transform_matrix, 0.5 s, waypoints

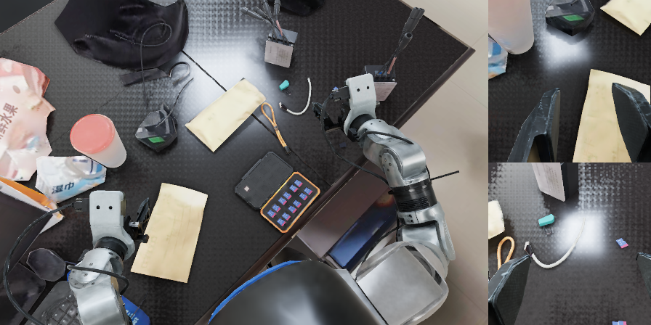R 308 -353 90, 85 -19 -50, -25 -96 -7, 80. L 324 98 105, 64 -50 -59, -57 -82 6, 36. Camera 85 13 722, 30 -19 -93, -54 -84 0
right matrix: 0.467 -0.254 0.847 0.308 -0.188 -0.964 -0.186 -0.353 0.864 -0.072 -0.498 0.090; gripper: 0.080
left matrix: 0.512 -0.573 0.640 0.324 -0.295 -0.817 -0.495 0.098 0.807 0.064 -0.587 0.105; gripper: 0.036

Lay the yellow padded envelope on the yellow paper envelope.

right matrix: 0.517 -0.205 0.831 0.326 -0.214 -0.971 -0.107 -0.330 0.829 -0.122 -0.546 0.078; gripper: 0.082
left matrix: 0.478 -0.613 0.630 0.343 -0.327 -0.789 -0.520 0.068 0.816 0.043 -0.577 0.100; gripper: 0.026
